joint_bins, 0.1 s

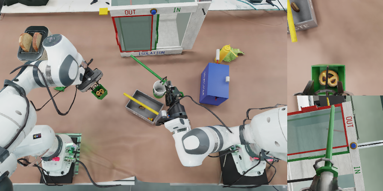R joints -53 1 143 -149 -100 97 68, 258 -73 309, 98 20 -5, 8 -17 98, 18. L joints 14 -36 -45 -154 -41 120 132, 292 298 213, -9 -15 -98, -72 70 -4, 32. Camera -50 34 1037, 33 1 -94, -1 -100 -1

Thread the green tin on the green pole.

128 128 128 128 128 128 128 1 134 137 122 141 134 126 121 1
